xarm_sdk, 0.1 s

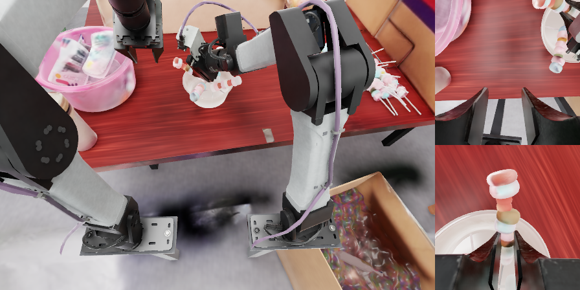R 470 43 77, 48 73 -49, 88 -35 33, 15. L 355 146 226, 48 9 -87, 6 -100 -7, 43. Camera -83 -3 566, 50 -3 -87, -3 -100 1
right.set_servo_cartesian([470.1, 42.8, 77.5, 146.1, -54.1, 96.6])
right.set_gripper_position(147)
left.set_servo_cartesian([354.8, 145.7, 225.7, -175.2, -29.1, 0.8])
left.set_gripper_position(417)

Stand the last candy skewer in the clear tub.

right.set_servo_cartesian([469.7, 42.8, 82.3, 145.8, -54.0, 96.7])
right.set_gripper_position(125)
left.set_servo_cartesian([355.0, 145.7, 225.8, -175.2, -29.2, 0.9])
left.set_gripper_position(415)
